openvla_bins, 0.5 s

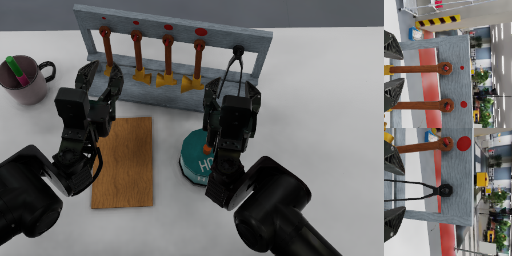R 86 -96 852, 13 -74 67, 99 15 -3, 53. L -184 -132 862, 10 -81 58, 99 11 -1, 31. Camera 865, 3 -41 -91

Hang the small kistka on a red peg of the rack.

161 152 105 128 128 127 161 97 159 100 127 127 127 124
